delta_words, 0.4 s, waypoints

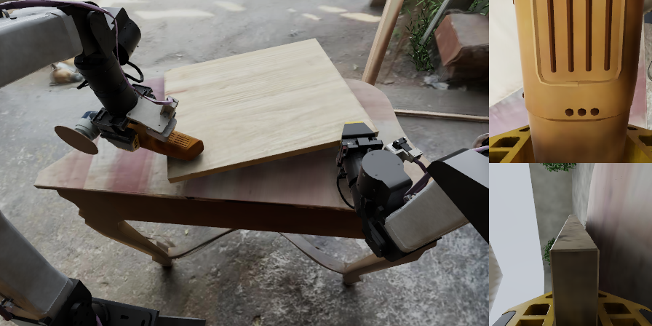R 171 514 351, -1 16 99, 2 99 -16, 17. L -254 470 339, -1 100 -4, -34 -4 -94, 51. Camera 568, -8 87 48, 100 9 0

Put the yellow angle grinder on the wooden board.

R left 80 down 5 near 124 tipaway 3 cw 13 tipright 4 close 5 L right 132 down 5 away 36 tipaway 1 cw 5 tipright 1 close 41
